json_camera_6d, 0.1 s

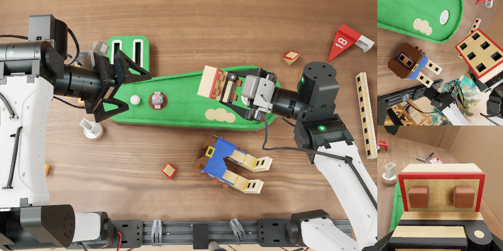R 89 -81 704, -90 -29 34, 27 -96 -10, 63. L -112 -70 666, 76 8 64, 57 -57 -60, 99. Camera 907, -1 -28 -96
{"right": {"position": [0.089, -0.081, 0.704], "rotation": [-0.350, 0.000, -0.937, 0.272, -0.957, -0.102], "gripper": 0.063}, "left": {"position": [-0.112, -0.070, 0.666], "rotation": [-0.314, -0.820, 0.479, 0.565, -0.566, -0.600], "gripper": 0.099}}

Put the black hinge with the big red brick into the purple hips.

{"right": {"position": [0.063, -0.078, 0.697], "rotation": [-0.214, 0.037, -0.976, 0.209, -0.974, -0.083], "gripper": 0.050}, "left": {"position": [-0.107, -0.082, 0.662], "rotation": [-0.348, -0.712, 0.610, 0.446, -0.698, -0.560], "gripper": 0.098}}
